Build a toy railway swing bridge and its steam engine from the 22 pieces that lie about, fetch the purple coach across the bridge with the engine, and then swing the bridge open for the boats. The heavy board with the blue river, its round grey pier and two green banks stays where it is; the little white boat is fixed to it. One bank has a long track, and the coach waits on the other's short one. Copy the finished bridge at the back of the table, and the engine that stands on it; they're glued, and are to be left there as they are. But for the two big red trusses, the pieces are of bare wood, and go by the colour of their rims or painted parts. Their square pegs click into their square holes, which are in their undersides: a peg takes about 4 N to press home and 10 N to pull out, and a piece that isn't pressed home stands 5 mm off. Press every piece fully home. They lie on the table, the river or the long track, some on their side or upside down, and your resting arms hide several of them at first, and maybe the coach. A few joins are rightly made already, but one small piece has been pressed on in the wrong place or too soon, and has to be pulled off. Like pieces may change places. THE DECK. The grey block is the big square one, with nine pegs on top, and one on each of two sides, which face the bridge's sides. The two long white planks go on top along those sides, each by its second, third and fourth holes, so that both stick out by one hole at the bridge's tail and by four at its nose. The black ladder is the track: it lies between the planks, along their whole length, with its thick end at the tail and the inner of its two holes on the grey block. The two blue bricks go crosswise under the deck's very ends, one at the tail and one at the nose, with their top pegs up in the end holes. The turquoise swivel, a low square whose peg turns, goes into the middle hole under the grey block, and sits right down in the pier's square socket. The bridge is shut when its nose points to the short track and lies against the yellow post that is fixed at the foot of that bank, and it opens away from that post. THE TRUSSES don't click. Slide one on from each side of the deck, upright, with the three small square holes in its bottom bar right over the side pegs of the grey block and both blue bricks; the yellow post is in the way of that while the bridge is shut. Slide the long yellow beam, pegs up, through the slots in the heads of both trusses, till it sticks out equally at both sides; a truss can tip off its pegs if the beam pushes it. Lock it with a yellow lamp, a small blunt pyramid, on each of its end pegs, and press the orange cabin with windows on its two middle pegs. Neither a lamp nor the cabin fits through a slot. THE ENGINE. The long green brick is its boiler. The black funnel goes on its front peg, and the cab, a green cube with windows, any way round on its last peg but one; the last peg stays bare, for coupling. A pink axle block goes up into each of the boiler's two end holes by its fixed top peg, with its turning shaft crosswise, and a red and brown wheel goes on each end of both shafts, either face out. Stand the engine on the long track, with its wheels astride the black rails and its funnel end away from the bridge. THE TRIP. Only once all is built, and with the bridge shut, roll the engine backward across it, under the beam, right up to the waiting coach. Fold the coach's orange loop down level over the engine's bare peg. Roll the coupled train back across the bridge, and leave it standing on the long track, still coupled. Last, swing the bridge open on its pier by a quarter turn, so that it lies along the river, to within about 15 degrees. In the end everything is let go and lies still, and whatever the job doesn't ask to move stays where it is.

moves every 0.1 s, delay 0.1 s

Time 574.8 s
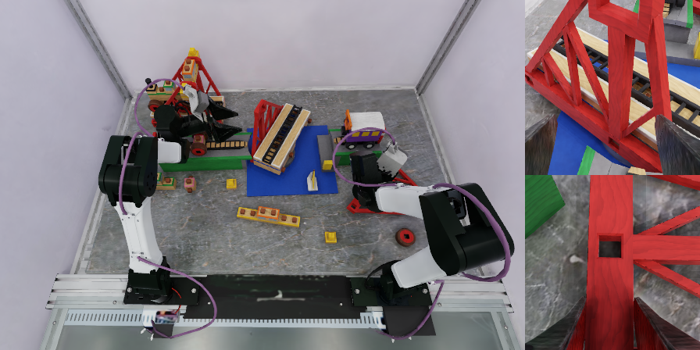C561 R588705361555555563574503433028 L482669395597491524524501403060

R513494492503507493490
R513494492503507493490
R513494492503507493490
R513494492502506494490
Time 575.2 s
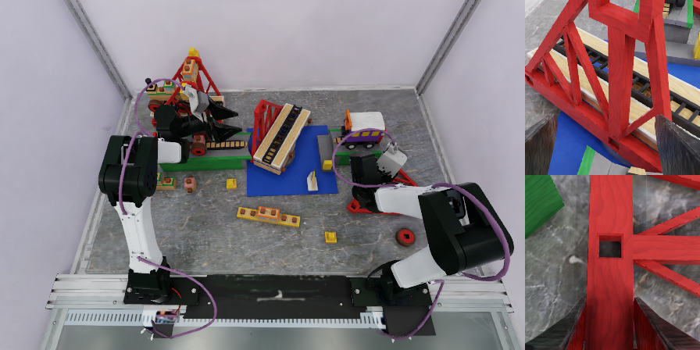C561 R589705361556554563574502432028 L482669395597491524524501403060

R512493494502506494490
R510492497502505495490
R508492499502504496490
R505493499502502497490
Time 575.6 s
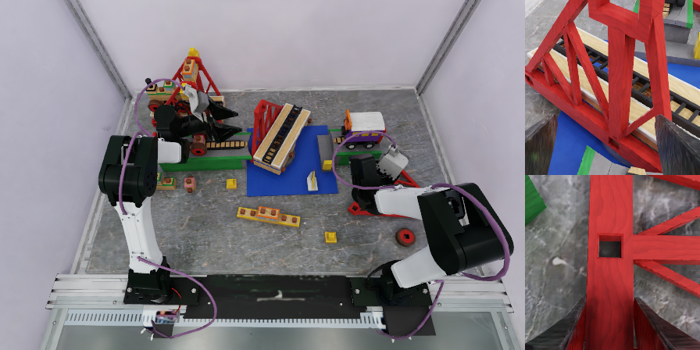C561 R591705360560552561571501430028 L482669395597491524524501403060

R503495500
R501496500
R500497501
R499498502
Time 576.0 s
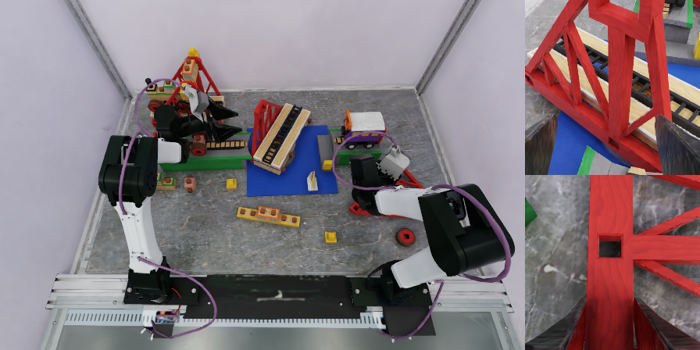C561 R592704359562550560570500428028 L482669395597491524524501403060

hold
hold
hold
hold
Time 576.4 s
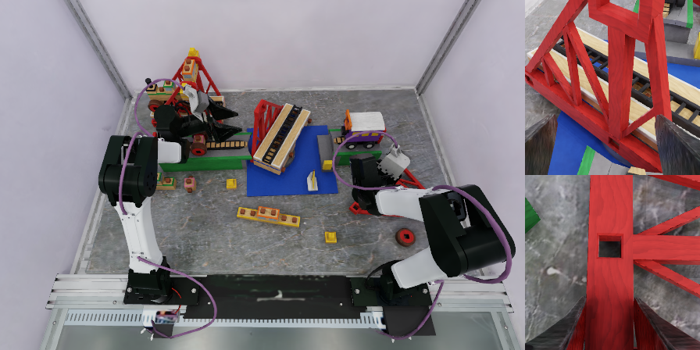C561 R592704360562549561570501428028 L482669395597491524524501403060

R499504500
R499507500498500500490
R499510499
R499510499
R499512499
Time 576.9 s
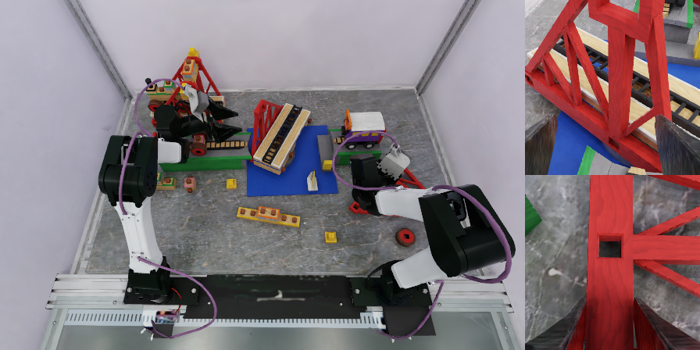C561 R592704360562549561570501428028 L482669395597491524524501403060

R499514498
R499513498
R499511498
R499508499
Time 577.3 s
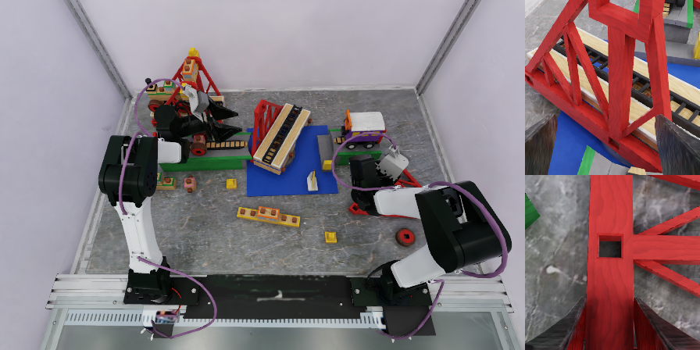C561 R592705360562549561570500428028 L482669395597491524524501403060

R499507499
R500507498
R500507498
R500506498
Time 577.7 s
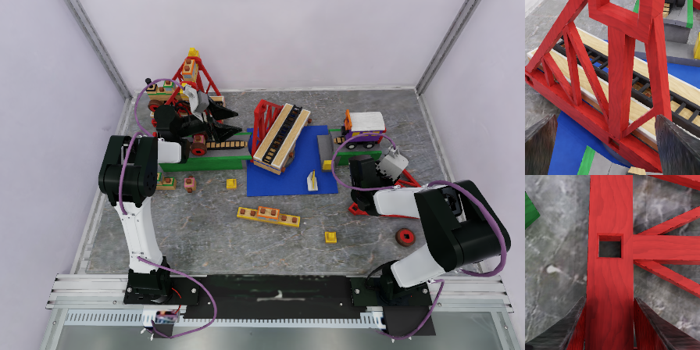C561 R592706360562549561570500429028 L482669395597491524524501403060

R500504499
R499502499
hold
hold
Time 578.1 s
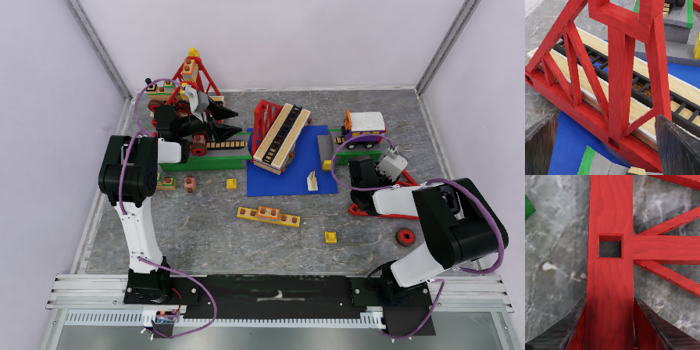C561 R592707360562550560570499428028 L482669395597491524524501403060

hold
hold
hold
R501501500499500500508
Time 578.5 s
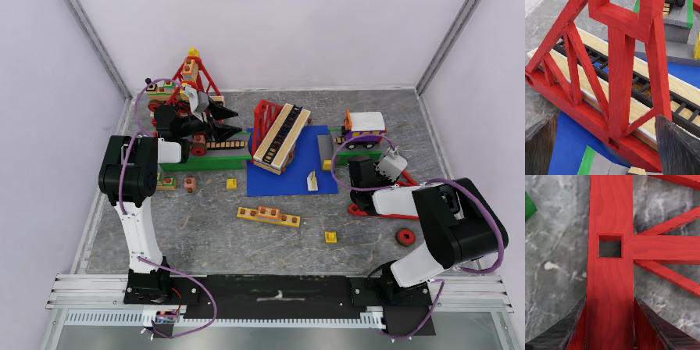C561 R591707360562550560570500428028 L482669395597491524524501403060

R501500500
R501500500499500499517
R501500500499500499517
R501500500499500499513
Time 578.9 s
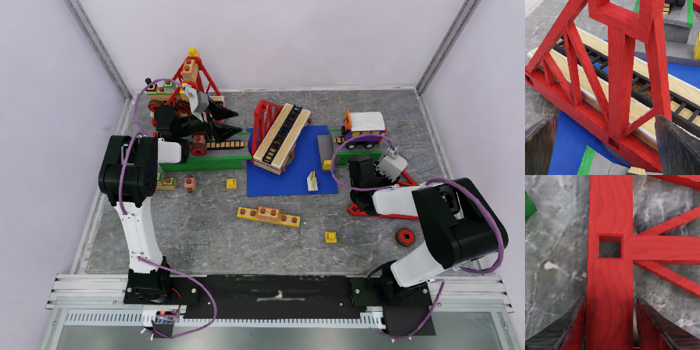C561 R591707360562550560570500428037 L482669395597491524524501403060

hold
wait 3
R495488495
R489477491500499500500
R480468487499494503500
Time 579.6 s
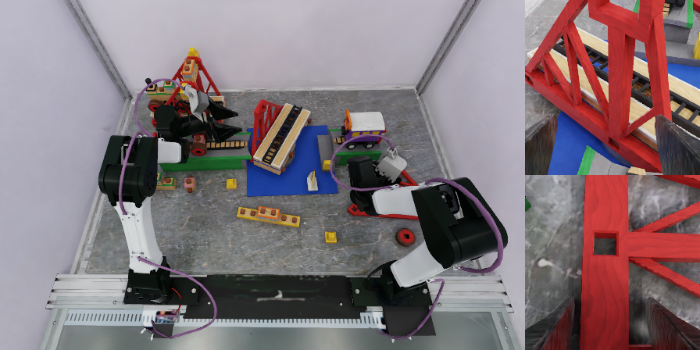C561 R591707358563551559570497429044 L482669395597491524524501403060

R475462486498490506500
R475471485494486507500
R473485484490481508500
R471497484487477509500
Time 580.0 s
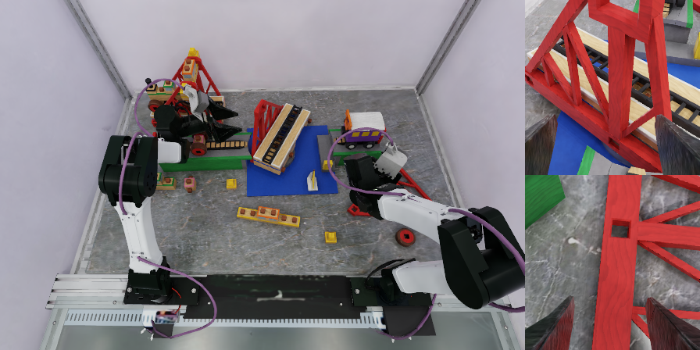C561 R585696355556552565576500435044 L482669395597491524524501403060

R469500484486473509500
R467498486487471509500
R465497487489469509500
R465497487490469509500
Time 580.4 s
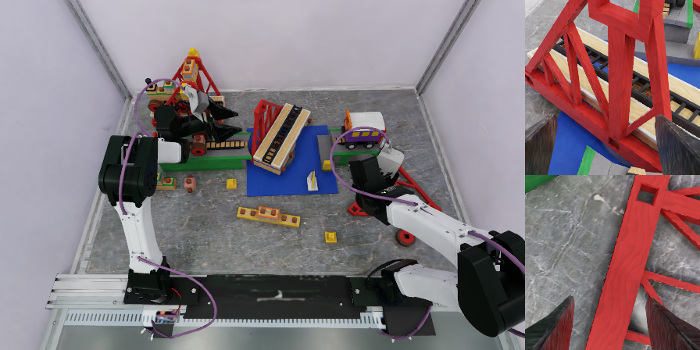C561 R579694351539562568588499452044 L482669395597491524524501403060

R465497488492468509500
R465498487493467508500
R465498487495467508500
R465499486496467508500
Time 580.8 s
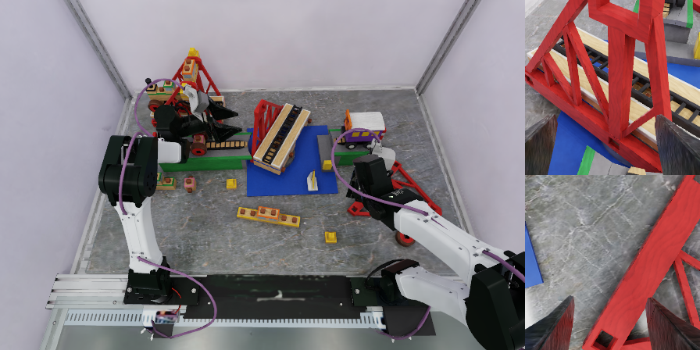C561 R571693348516569571597502476044 L482669395597491524524501403060

R465501485497467508500
R466503484497467508500
R466503483498467508500
R467502484500467508500
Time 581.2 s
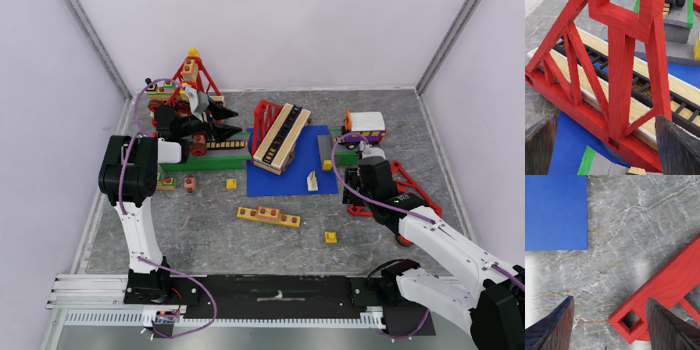C561 R563692345493571570600506503044 L482669395597491524524501403060

R467502484502467508500
R467501485504467508500
R466499487506467509500
R465496489508467510500
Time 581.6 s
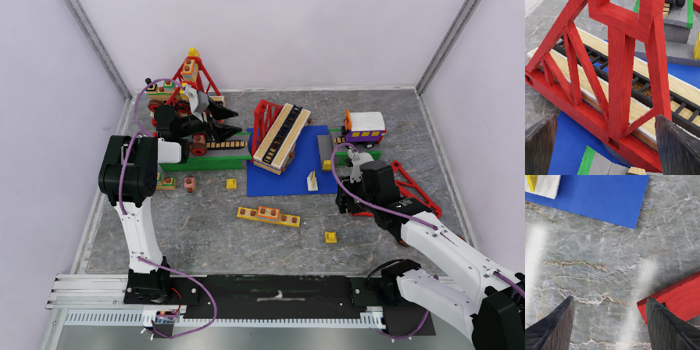C561 R556694340473572564595510529044 L482669395597491524524501403060

R465495490509467511500
R464494490510467511500
R464494490511467512500
R464494489512467512500
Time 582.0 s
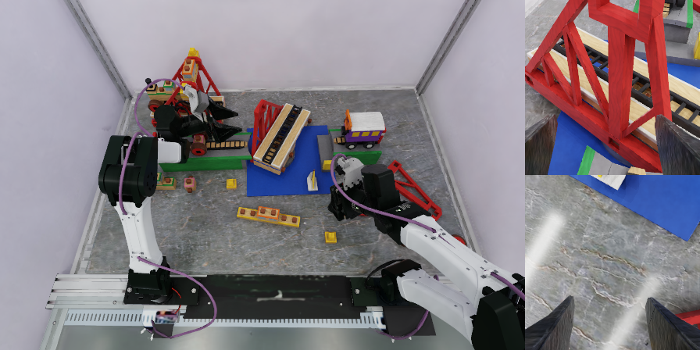C561 R549695337454568557584514552044 L482669395597491524524501403060

R465496488513467512500
R465497487513467512500
R465496487514468513500
R465495487515468514500
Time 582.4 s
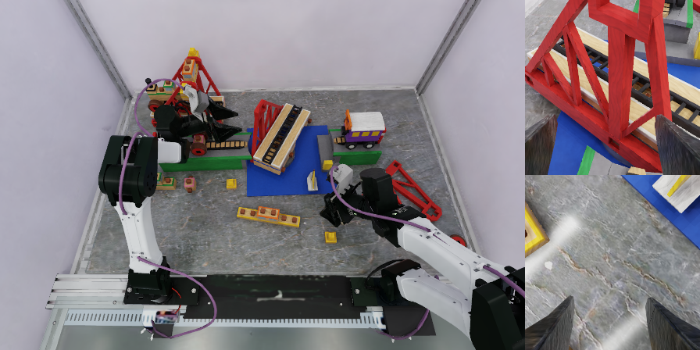C561 R542697334436561547567515572044 L482669395597491524524501403060

R465494486516468514500
R467493486516469515500
R469491487516471514500
R471490487515474514500
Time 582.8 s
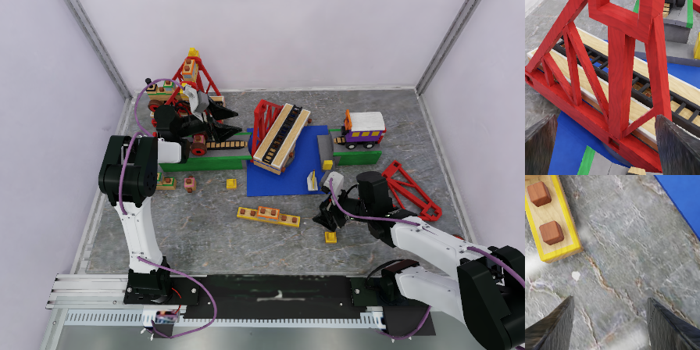C561 R536700331423553536549512587044 L482669395597491524524501403060

R477488489513480512500
R480489489511482511500
R483489489510484510500
R483492487509483510500
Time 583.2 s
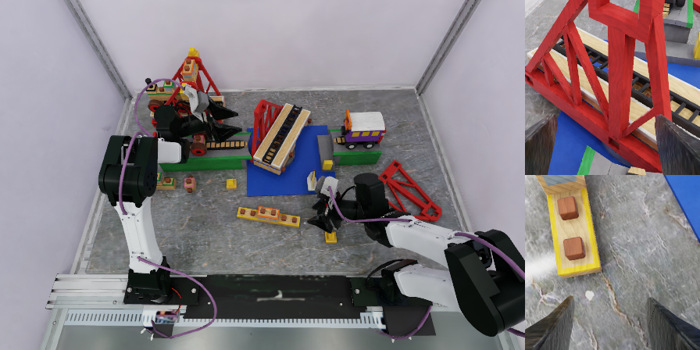C561 R532700330416545529536507593044 L482669395597491524524501403060

R483494485508483510500
R483495485508483510500
R485493486508485509500
R488491488507487508500
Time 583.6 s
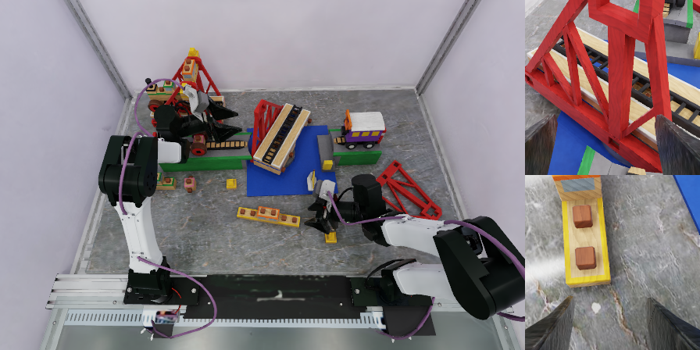C561 R529701329412542524528504596044 L482669395597491524524501403060

R490489489506489507500
R492490489504491507500
R493491489503492506500
R493492489502492506500
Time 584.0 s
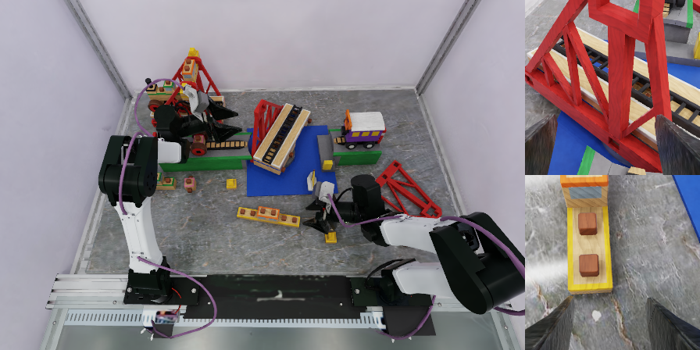C561 R528701329411539522525501597044 L482669395597491524524501403060

R494494489501492505500
R495494491501494504500
R497496493500496503500
R498498496
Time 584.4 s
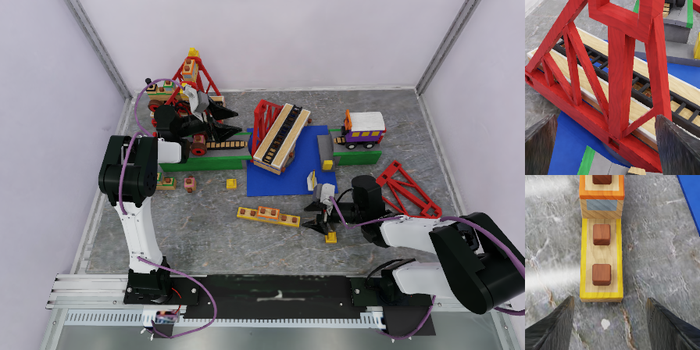C561 R526699327408535518519500598044 L482669395597491524524501403060

R499499498
hold
hold
hold
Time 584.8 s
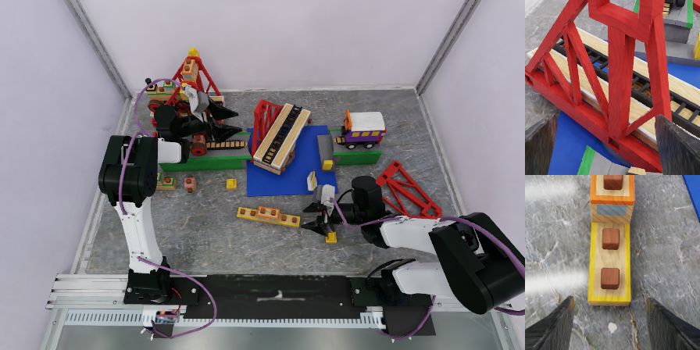C561 R526699326407534516517500598044 L482669395597491524524501403060

hold
R496507502
R491512503
R489516503
R492513506500503499500
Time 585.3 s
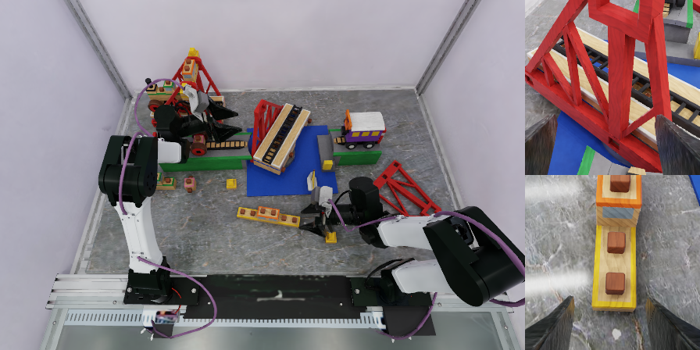C561 R524701325407534514515501599044 L482669395597491524524501403060

R494508509502504500500
R494506511502505500500
R495508509501504499500
R496508508500504499500
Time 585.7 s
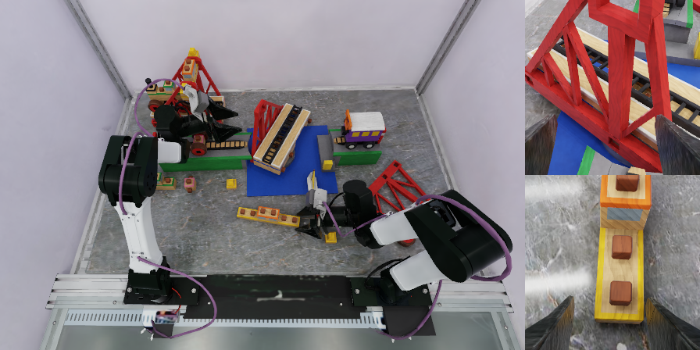C561 R522704325407533514515501599044 L482669395597491524524501403060

R496508507500504499500
R495508508500504499500
R496507508500504499500
R498504508500504500500
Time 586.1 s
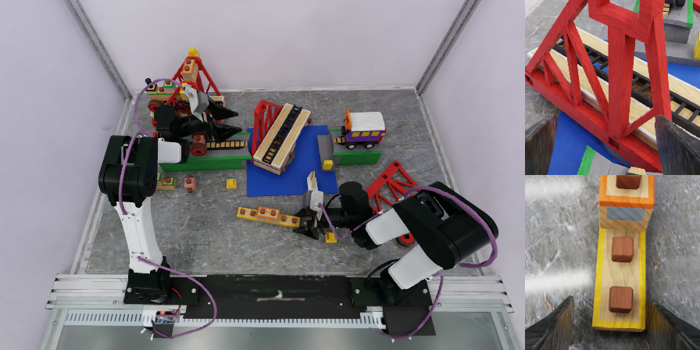C561 R520706325407534514515501599044 L482669395597491524524501403060

R499501509501504500500
R500500508501504500500
R500501507500504499500
R501502506500503499500
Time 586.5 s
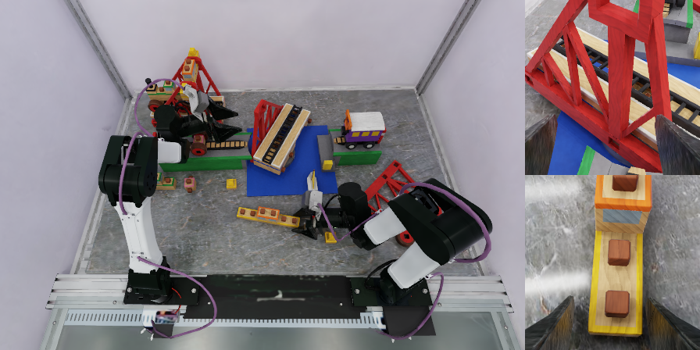C561 R519706326407533515516500599044 L482669395597491524524501403060

R501502505499503499500
R501502504
R500500503
R500499503
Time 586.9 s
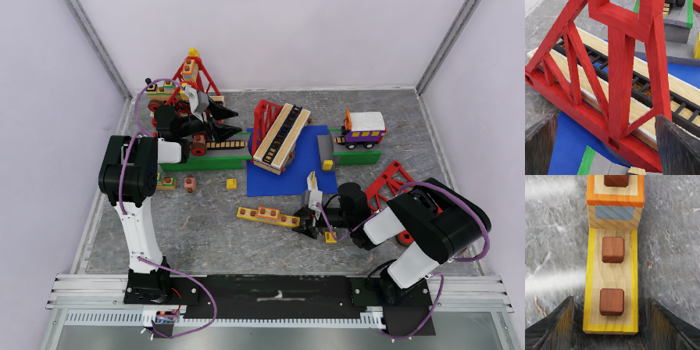C561 R520707327408534516518501598044 L482669395597491524524501403060

R500499502
hold
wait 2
R500500501501500500473
R500500501501500500473
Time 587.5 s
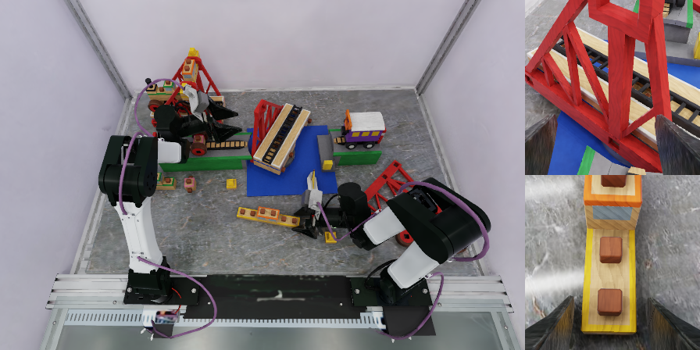C561 R520707327408534517518501598041 L482669395597491524524501403060

R500499501500500500481
R499499501500500500487
R499500501500500500487
R499500500500500500487
R500500500
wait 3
R502485501 L501498490495495499500
R504470502 L501496480489490499500
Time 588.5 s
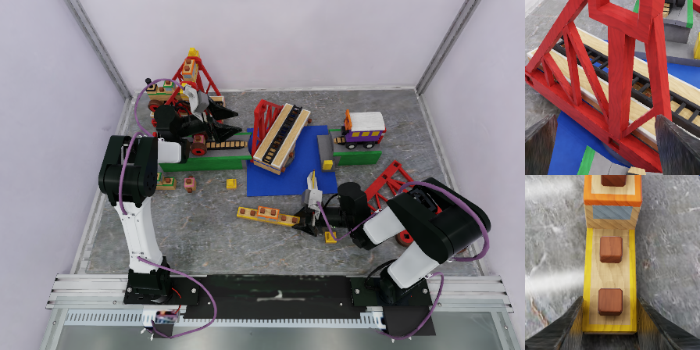C561 R520707327408535517519501598031 L482669395597491524524500403060

R504468501 L501495479488490499500
R513466505501502500490 L501485483490488500496
R524476504498503498490 L502484489492488500500
R533479504496503497490 L501494487488486501500
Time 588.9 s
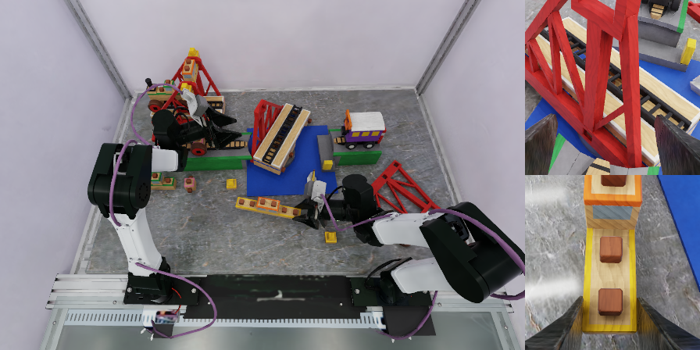C561 R521696330408533521522498598031 L481667389594493533532489406058

R531472506498501499490 L501498488486486503491
R526469506498499500490 L500498489486485505491
R524469504497499500490 L500498490486485506493
R521469505497498500490 L500500490486485507491
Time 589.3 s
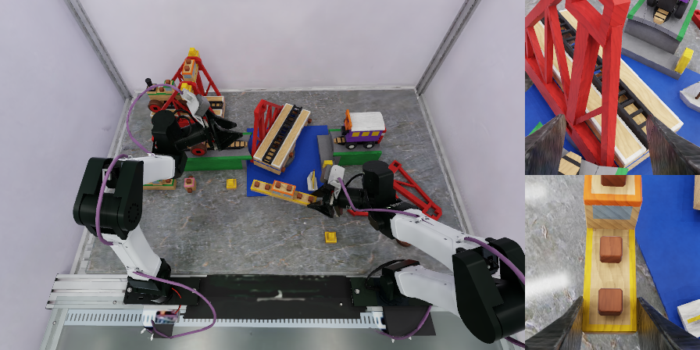C561 R532687337411534530531498595031 L482664385589500545544480412048

R518467506497499501490 L500504491486486508492
R516465509498499501490 L500508492485486509494
R509475502498497501490 L499510494488490508500
R507474505499497502490 L499508495489490509491
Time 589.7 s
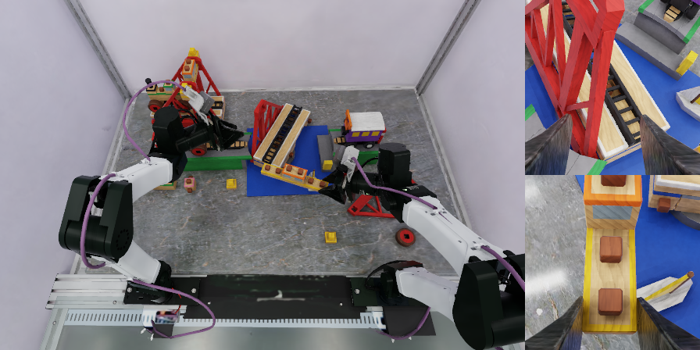C561 R538677343413536534536499593031 L483663382583511555556473421041

R506473508499497502490 L500503497490491510491
R508467515499499502490 L502496497491490511494
R506471514 L503488499496492509500
R505472514499499503490 L502487500497492510494
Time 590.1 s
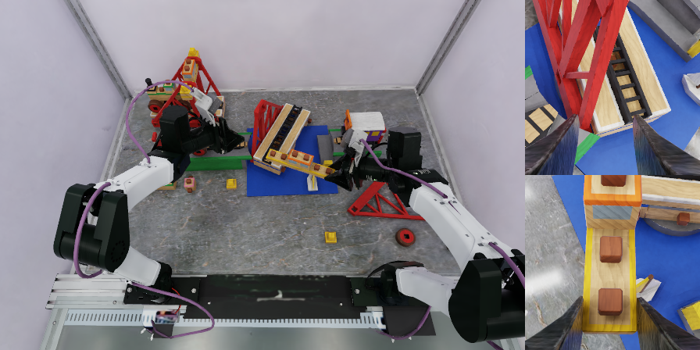C561 R542668349414536537539499592031 L484666380576526559565468431032

R505474516498499503490 L501490501496492511494
R506470522498500503490 L503490502494491513495
R504475517500499503490 L502489501496493510500
R503476518500499503490 L502490501496493512500
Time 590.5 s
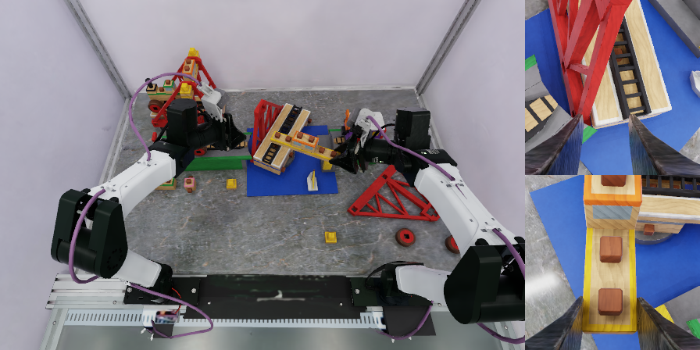C561 R544660357416536540542499591031 L485665380569537562572471437027

R503477519499500503490 L501492501495492513500
R503474525498500503490 L503490502495492515500
R501476529499501503490 L508490504494492518500
R498481529499501503490 L507496506492491522500
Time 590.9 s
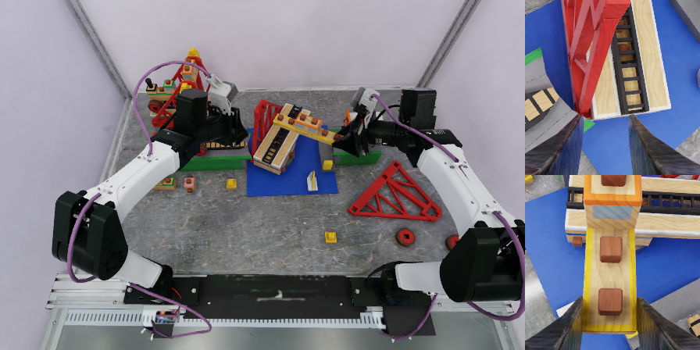C561 R546653366417536542544498590031 L487661380560547565579477443027

R489497521498500503490 L506503507491491524500
R484507515498500503490 L503507505491492523500
R481512510 L499508503492493521500
R482509507 L496506502494494517500
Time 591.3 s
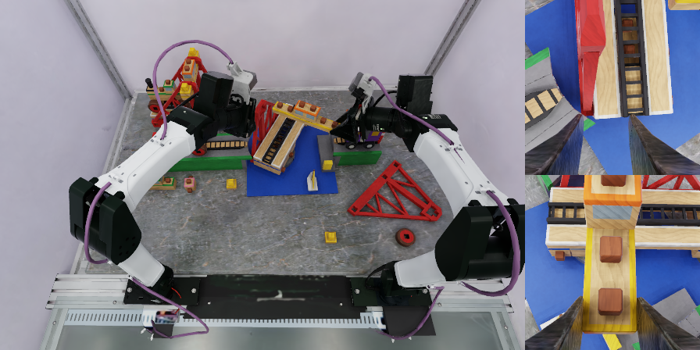C561 R544651373417536543546501589031 L492658382546562564586489449027

R487511505 L496508505496495513500
R492512504 L498509506498497509500
R493512503 L500509509499498507500
R493512502 L503508510500499505500
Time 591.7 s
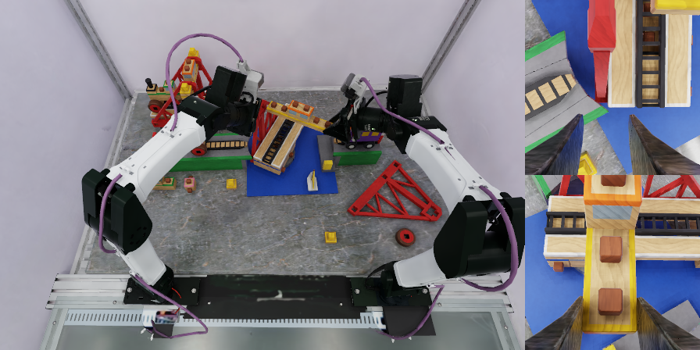C561 R541654375417535543546501589031 L491661383535570562589497454027

R493512501 L505504510501500504500
R493511501 L506502510501500503500
R493511500 L507501511502500503500
R494509500 L506500510
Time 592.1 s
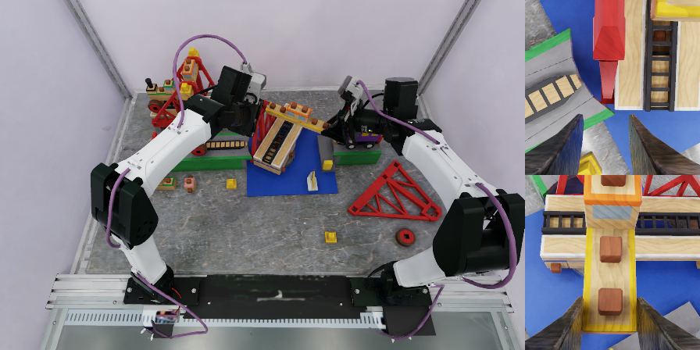C561 R540656376417535543547501588031 L491663385532572562589499455027

R495508499 L505500507
R496506499 L504498505
R496505498 L504497505
R496506498 L504497504
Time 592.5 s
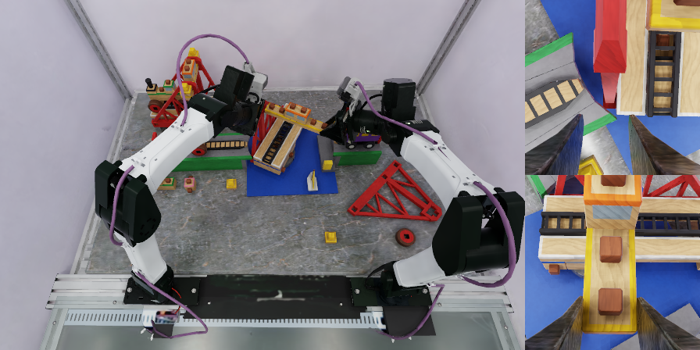C561 R540657376417535544547501588031 L492664386530572562590500456027

R496506498 L505497504
R496505498 L504497504
R497502499 L503497504
R498499499 L501498503
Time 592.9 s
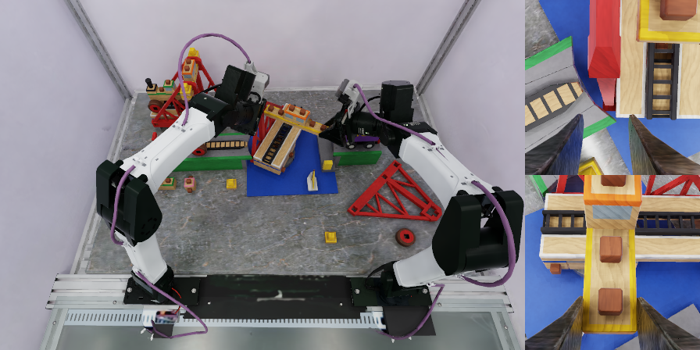C561 R539658376417535543546501589031 L492664386530572562589501455027

R499499499 L501499502
hold
hold
hold
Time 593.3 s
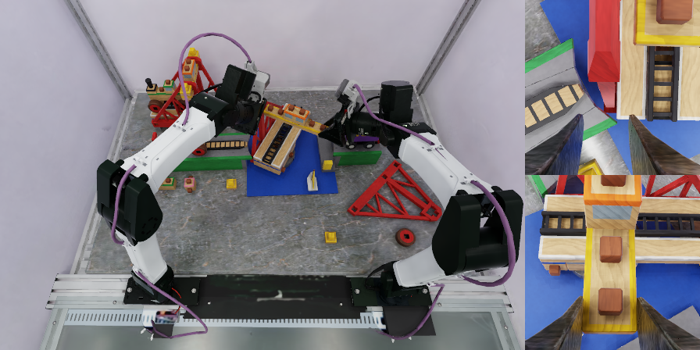C561 R539658376417534543546501589031 L492664386530572563589502455027

hold
R499499498
hold
hold
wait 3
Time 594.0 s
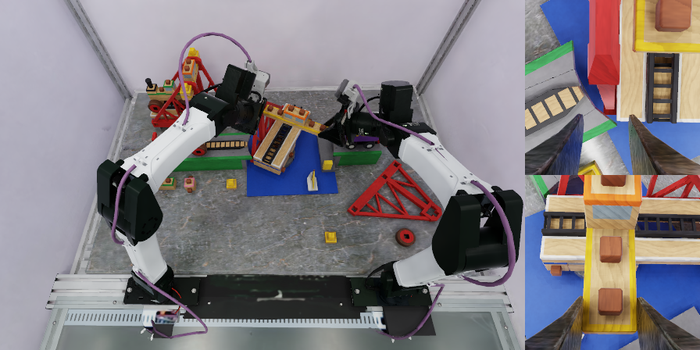C561 R539658376416534543546501589031 L493663387531571563589502455027

L500508503499500499500
L501515505498500499500
L501520507498500498500
L501520504497500499500
L500520502497500499500
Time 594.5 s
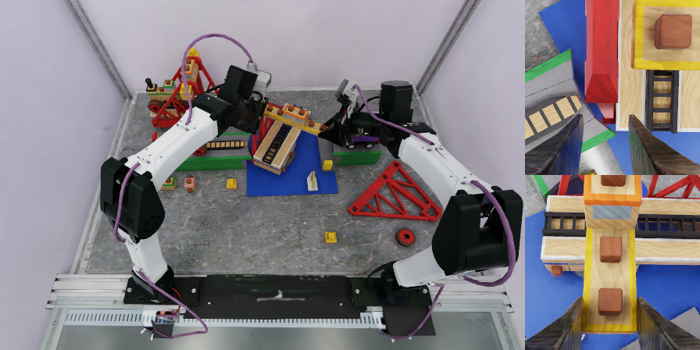C561 R538658376416534543546501589031 L494665389531571564589502455027

L499520501497500499500
L498520500497500499500
L498521500496500500500
L497519499496500500500
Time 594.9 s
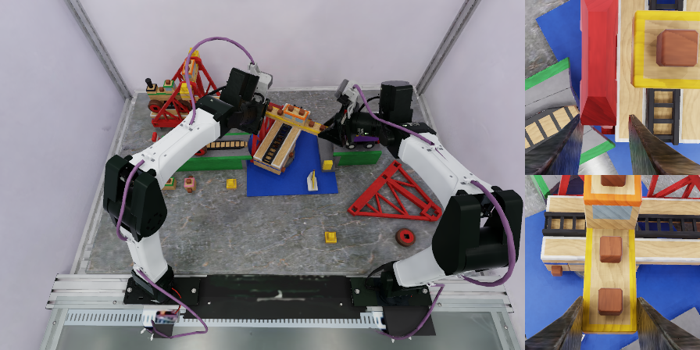C561 R538658376416534543546501589031 L495668390531570564589502455027

L497518499496500500500
L497518499496500499500
L497518499496500499500
L496517498496500500500
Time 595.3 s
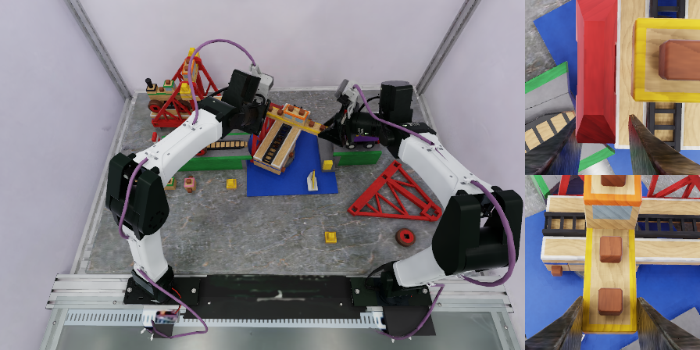C561 R538658376416534543546501589031 L495669391531570564589502455027

L495516497496500500500
L495514496496500500500
L494513496496500500500
L494513496496500500500
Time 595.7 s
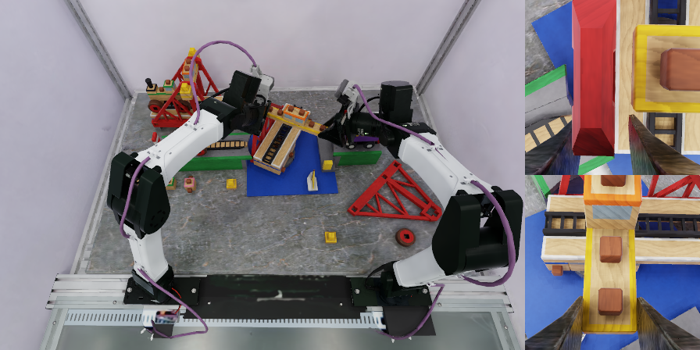C561 R538658375416534543546501589031 L496671392531570564589501455027

L495511496496500500500
L496506497
L499502499
L500501498
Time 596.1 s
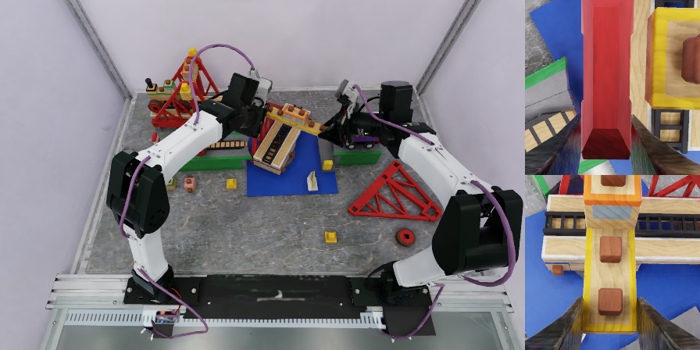C561 R538658375416534542546501589031 L494673391531572562589500455027

hold
hold
hold
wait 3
L499500499499499499487
